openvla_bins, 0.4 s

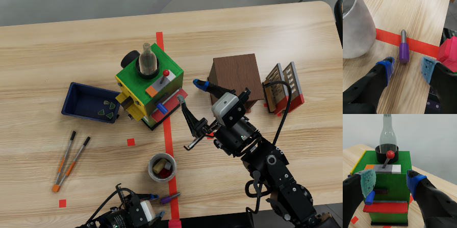R 33 -47 589, -68 -68 26, 73 -67 17, 38. L -33 229 756, 74 -18 65, 42 88 -23, 34. Camera 813, 0 -26 -96

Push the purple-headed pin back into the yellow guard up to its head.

128 128 128 128 128 128 102 135 127 134 128 128 128 91
